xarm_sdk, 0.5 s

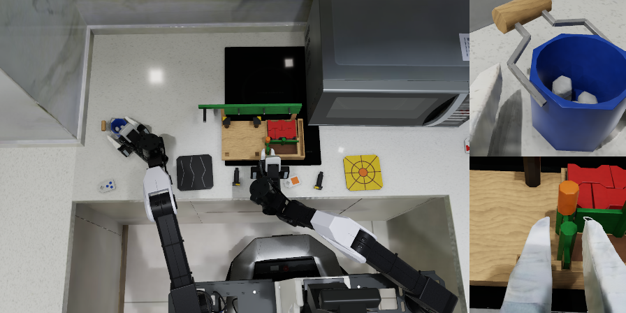R 443 107 70, 96 -2 -26, -2 -100 -1, 22. L 553 577 22, 67 73 -17, 74 -68 0, 76. Camera 59 219 1336, 28 -1 -96, -3 -100 0
right.set_servo_cartesian([443.2, 106.7, 70.4, -177.3, -74.7, -3.9])
right.set_gripper_position(186)
left.set_servo_cartesian([553.2, 576.6, 22.1, 179.0, -80.5, 48.4])
left.set_gripper_position(643)

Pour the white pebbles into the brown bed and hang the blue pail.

right.set_servo_cartesian([443.3, 106.7, 70.2, -177.7, -74.6, -3.5])
right.set_gripper_position(190)
left.set_servo_cartesian([554.5, 576.2, 22.0, 180.1, -80.5, 47.1])
left.set_gripper_position(293)
